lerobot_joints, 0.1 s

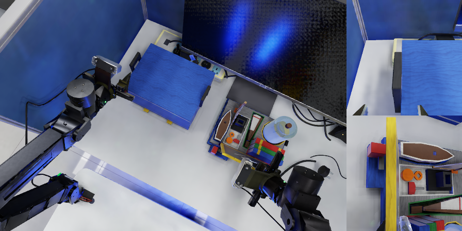R joints 11 74 54 -35 -28 -79, 311 -172 136, 38 54 -75, 90 -3 43, 7. L joints -1 70 39 12 1 1, 404 293 184, 93 -4 -37, -4 -100 0, 38. Camera 176 10 828, 25 12 -96, 42 -91 0
{"right_j1.pos": 11.0, "right_j2.pos": 74.4, "right_j3.pos": 54.0, "right_j4.pos": -35.4, "right_j5.pos": -27.6, "right_j6.pos": -78.5, "right_grip.pos": 8, "left_j1.pos": -1.1, "left_j2.pos": 69.6, "left_j3.pos": 38.5, "left_j4.pos": 12.0, "left_j5.pos": 0.5, "left_j6.pos": 1.2, "left_grip.pos": 44}

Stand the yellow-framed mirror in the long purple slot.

{"right_j1.pos": 11.1, "right_j2.pos": 74.3, "right_j3.pos": 53.4, "right_j4.pos": -34.7, "right_j5.pos": -27.8, "right_j6.pos": -78.6, "right_grip.pos": 0, "left_j1.pos": -1.1, "left_j2.pos": 69.6, "left_j3.pos": 38.5, "left_j4.pos": 12.0, "left_j5.pos": 0.5, "left_j6.pos": 1.2, "left_grip.pos": 43}
